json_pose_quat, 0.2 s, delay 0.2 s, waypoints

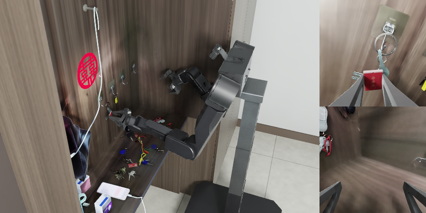R 440 -234 269, 79 -2 -61, 61 0 79, 99. L 597 165 266, 98 6 16, 1 -94 33, 29. Camera -212 1463 1355, 31 -76 -56, -93 -38 0
{"right": {"position": [0.440, -0.234, 0.269], "rotation": [0.317, 0.637, 0.632, 0.307], "gripper": 0.099}, "left": {"position": [0.597, 0.165, 0.266], "rotation": [0.106, 0.634, 0.132, 0.755], "gripper": 0.029}}

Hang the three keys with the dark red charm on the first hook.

{"right": {"position": [0.439, -0.232, 0.267]}, "left": {"position": [0.608, 0.164, 0.263], "rotation": [0.105, 0.634, 0.131, 0.755], "gripper": 0.000}}
